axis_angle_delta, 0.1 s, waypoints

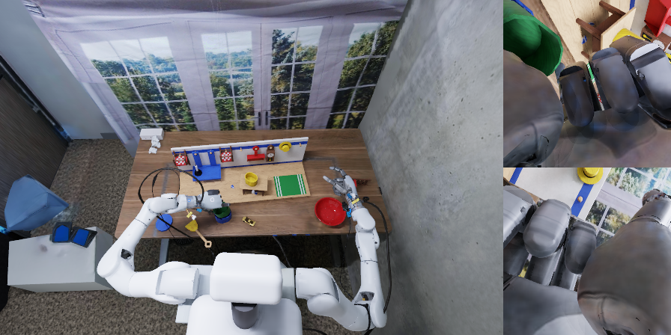R 540 -377 267, 50 86 -14, -77 51 37, 79, tips -66 -113 244, -65 -206 244, -21 -128 155, -1 -126 152, 16 -134 143. L 438 157 116, 45 -2 -90, 41 -88 22, 76, tips -82 130 217, -84 222 215, -33 154 119, -11 157 116, 4 170 108. Camera -157 -15 1381, 55 0 -83, 1 -100 0

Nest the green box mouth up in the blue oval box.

right position: 0.0 0.0 0.0; rotation: 0.95 0.11 0.30 0.4; gripper: 8.1; thumb: 0.0 0.0 0.0; index: 0.0 0.1 0.0; ring: 0.0 0.0 0.0
left position: -0.2 0.3 -0.7; rotation: 1.00 -0.06 -0.04 0.5; gripper: 3.4; thumb: 0.0 0.0 0.0; middle: 0.0 0.0 0.0
